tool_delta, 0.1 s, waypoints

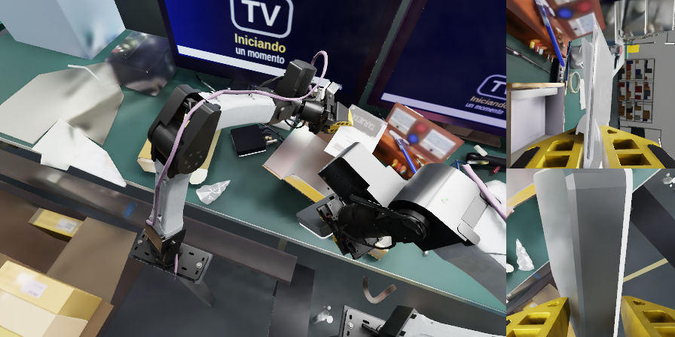R 148 494 199, -15 95 29, 47 32 -82, 34. L 243 528 493, 94 30 -15, 28 -95 -14, 8. Camera 750, 0 83 56, 100 0 0

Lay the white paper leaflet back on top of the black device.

R557512499493487499466 L497502499500499501492
